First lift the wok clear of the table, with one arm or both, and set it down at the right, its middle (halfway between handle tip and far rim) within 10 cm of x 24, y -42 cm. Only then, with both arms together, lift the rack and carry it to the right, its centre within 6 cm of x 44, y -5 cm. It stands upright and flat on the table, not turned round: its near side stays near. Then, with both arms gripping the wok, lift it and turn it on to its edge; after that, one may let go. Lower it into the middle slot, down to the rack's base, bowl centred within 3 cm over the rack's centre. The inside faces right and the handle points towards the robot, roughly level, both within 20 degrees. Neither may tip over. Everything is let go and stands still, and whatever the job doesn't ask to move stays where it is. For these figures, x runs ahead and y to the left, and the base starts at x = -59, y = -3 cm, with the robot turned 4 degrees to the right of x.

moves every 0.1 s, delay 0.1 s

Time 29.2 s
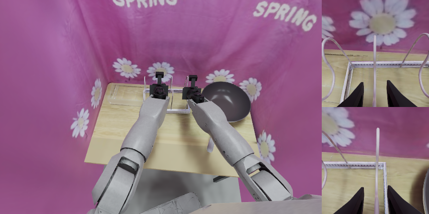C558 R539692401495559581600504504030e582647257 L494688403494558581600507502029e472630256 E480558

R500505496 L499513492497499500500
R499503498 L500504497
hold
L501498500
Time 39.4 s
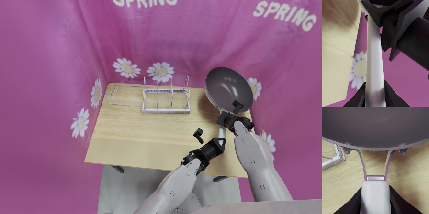C558 R579687349499579561590527467030e590648208 L573677315575531558534406507021e462650199 E480558

R489466500508494516490 L498473499509497514490
R490473500506494512490e518494493 L498479499508498509490e490497506
R489470501507494511490e520493495 L498477500508498508490
R485467502508493516490 L493477501510497514490
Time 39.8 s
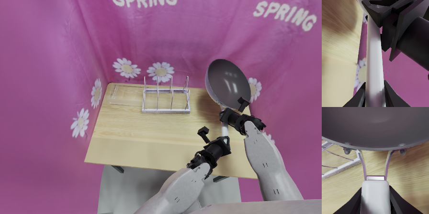C558 R577677350486572567587542473030e596646205 L573669314568536564546411501021e460650201 E480558

R480460501511492519490 L492472500512496517490
R478459503512492518490e522492495 L490472503512497515490
R485474502507495512490e521493498 L492482503508499509490e488496511
R486476501507494511490 L491485502508498509490
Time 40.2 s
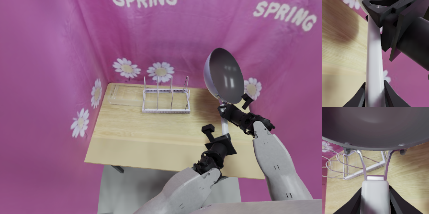C558 R571665351468559574578561484030e601644204 L570661314556541572563423495021e457649204 E480558

R478472502509493516490 L485484504510497514490
R481477502507493514490e506497500 L487487503508498511490e487495511
R480474503508493514490e508497502 L487486505509498510490
R474472505510493517490 L481487508511497513490
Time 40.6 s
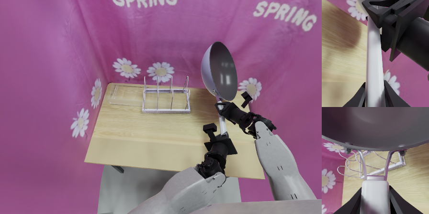C558 R566659352458549576570571492031e604644203 L566657315547543577574433492021e454648209 E480558

R466470505512491520490 L475488509513496517490
R462473506512491521490 L470495509512496517490
R461476506512491521490 L466498511512496517490e489498493
R461480506512491521490 L466502511512497517490e491499487
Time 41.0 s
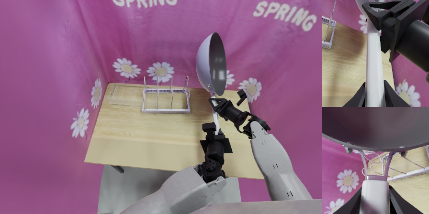C558 R557653354447532579556582504031e603644205 L559655318534540585585448490021e450646212 E480558

R461482505512491521490 L466504510511496517490
R461488505512490521490 L465510510511496517490
R462490505513491521490 L464512512511496518490e490498488
R464490506513491520490 L462512514512497517490e494500484
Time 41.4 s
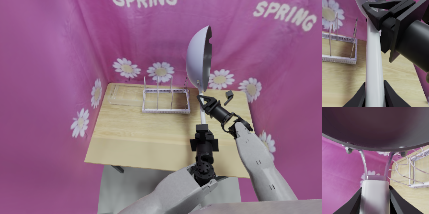C558 R542650357437508577536591519031e597647208 L546658321520535591595470491021e446646209 E480558

R464491505512491519490 L464513512511497516490
R466493502510492516490 L466512509509497513490
R470492501508493514490 L468507508507498511490e493499485
R476487499506494510490 L472500506506500507532e496500480
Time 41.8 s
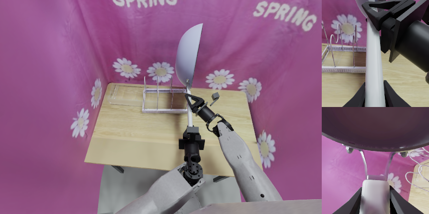C558 R528652360433487573516593532031e590649215 L532664326508527596599490494021e443646205 E480558

R478486497505495507490 L477497502504500504532
R479486494504495507490 L477499498501499502526
R483479497504496509490 L473510496498498503507
R488470500506497510490 L472514496498498504500e496499478
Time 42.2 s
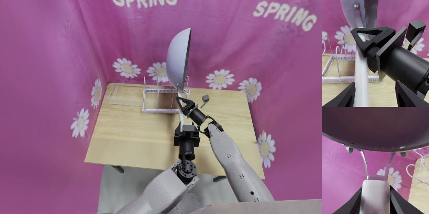C558 R517658359430488571515594531032e585650218 L527659329509520597599494492051e443646201 E480558

R492465502508497511490 L475514497498497504500e502501477
R495465502509496511490 L483512487497497503500
R496468500509495511490 L496509478497500503500
R491472499508492512490 L492495470498499502500
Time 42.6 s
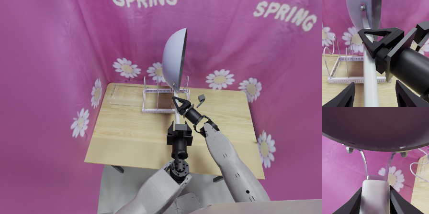C558 R513657360430486570513594532032e583650219 L521659329507520598600495494051e442646195 E480558

R488474498508489513490 L485488464498498503500e494497460
R484475499508486515490 L474492466498496499500e495496453
R483473500508485516490 L466502470497494494500
R489471502508489515490 L455514480496492490500
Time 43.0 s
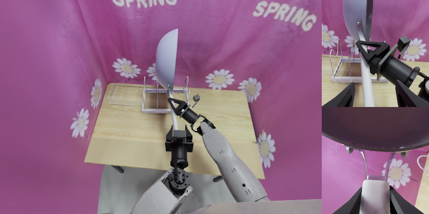C558 R507659359422481560504593536032e583651225 L517650319506518598599490496051e441645185 E480558

R496468503507493514490 L445520491496490488500
R505467504506497513490 L441519496497490489500e492491468
R508468503505498512490 L447519494497491489500e495492470
R508469501505498512490 L463521489496493492500
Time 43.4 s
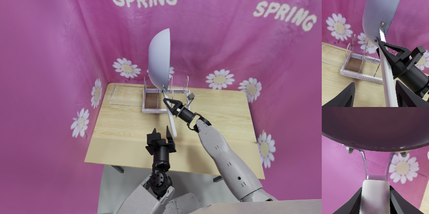C558 R502659359419477554499593537032e583651230 L496651319498518598595470508051e437643175 E480558

R507469500505498512490 L480519488496496496500
R507469500505498512490 L486513493497498499500
R507468500505498512490 L489510495498499501500
R506473501505498509490 L493510495497499503500
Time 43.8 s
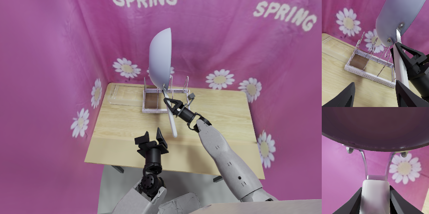C558 R503658359419474553495593538032e583651230 L491654317495520598592462512051e437642170 E480558

R504480501504499506490 L493510495497499503500
R502490500502499503490 L493510495498499503500
R500498498 L493510494498499503500
R500501498 L495508495498499502500
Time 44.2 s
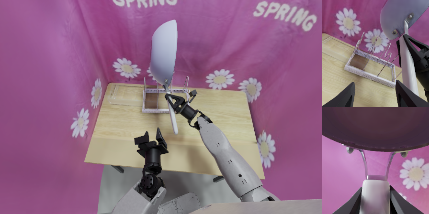C558 R504651360421467551489590542032e583651232 L491654317495520598592462512051e437642170 E480558

L497505497
L498502499
hold
hold
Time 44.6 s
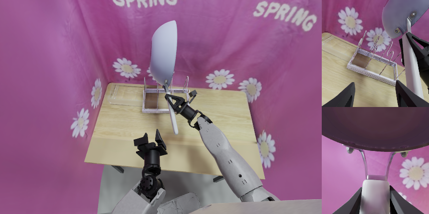C558 R504652360421467551489590541032e583651231 L490656316494521598592463513051e436642169 E480558

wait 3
R500502499499500500490
R500505499499501499490
R500513499497501498490
R500521499496502497490
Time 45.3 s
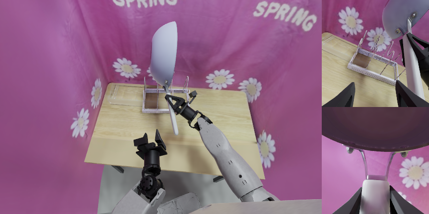C558 R504653359421467552489591541032e583651231 L489656316494521598592463513051e436642169 E480558

R501529498494502496490
R502533496492502496490
R506533494492501497490
R509532493491501498490
